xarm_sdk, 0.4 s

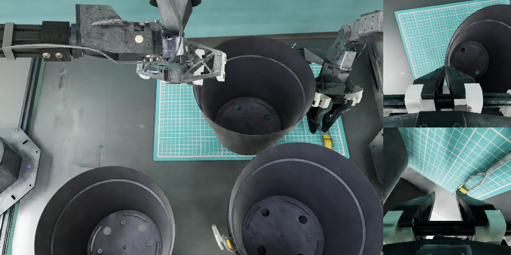R 85 -263 47, -59 20 -78, 30 -84 -44, 38. L 125 20 196, 35 -27 -90, -20 -96 21, 1. Camera -275 16 767, 45 1 -89, -1 -100 -2
right.set_servo_cartesian([85.3, -262.9, 47.5, -150.5, 25.6, 33.4])
right.set_gripper_position(568)
left.set_servo_cartesian([125.5, 20.0, 195.7, 166.9, -23.1, -6.5])
left.set_gripper_position(19)

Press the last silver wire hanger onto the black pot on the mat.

right.set_servo_cartesian([88.1, -283.9, 43.5, -162.3, 34.2, 20.4])
right.set_gripper_position(577)
left.set_servo_cartesian([126.4, 23.9, 179.6, 167.2, -23.5, -6.3])
left.set_gripper_position(0)
